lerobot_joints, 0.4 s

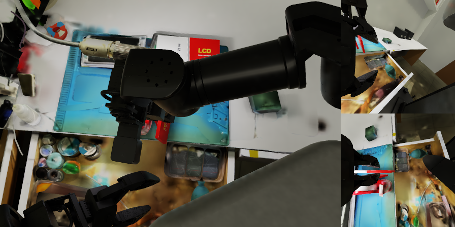R joints -76 -5 106 -87 15 17 85, 348 42 80, -3 -21 -98, 33 92 -21, 18. L joints 32 44 -6 -110 -42 -49 -28, 176 81 86, 10 -87 -49, -57 35 -74, 92. Camera 157 53 880, 24 -4 -97, -17 -99 0
{"right_j1.pos": -76.4, "right_j2.pos": -4.8, "right_j3.pos": 106.3, "right_j4.pos": -87.4, "right_j5.pos": 15.3, "right_j6.pos": 17.4, "right_j7.pos": 84.7, "right_grip.pos": 19, "left_j1.pos": 31.5, "left_j2.pos": 44.3, "left_j3.pos": -5.6, "left_j4.pos": -109.8, "left_j5.pos": -42.1, "left_j6.pos": -49.4, "left_j7.pos": -28.5, "left_grip.pos": 100}

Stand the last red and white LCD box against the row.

{"right_j1.pos": -79.4, "right_j2.pos": -13.8, "right_j3.pos": 100.6, "right_j4.pos": -101.2, "right_j5.pos": 12.7, "right_j6.pos": 27.3, "right_j7.pos": 87.6, "right_grip.pos": 61, "left_j1.pos": 31.5, "left_j2.pos": 44.3, "left_j3.pos": -5.6, "left_j4.pos": -109.8, "left_j5.pos": -42.1, "left_j6.pos": -49.4, "left_j7.pos": -28.5, "left_grip.pos": 100}
